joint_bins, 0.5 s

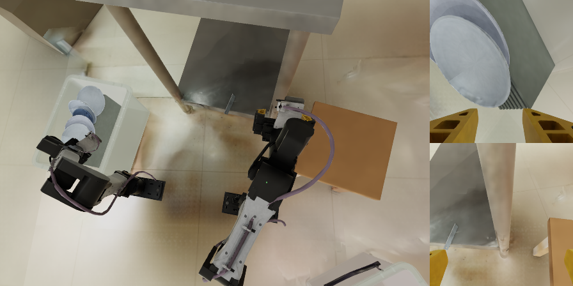R joints -19 51 64 -48 -15 -9, 268 -278 506, 83 -1 -55, -2 -100 -2, 94. L joints 70 74 30 -11 3 108, 110 514 251, 24 52 -82, -56 -62 -55, 35. Camera 31 -214 1126, 21 17 -96, 17 -98 -14

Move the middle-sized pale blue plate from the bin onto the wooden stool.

128 128 128 128 128 128 255 129 137 125 141 127 130 92
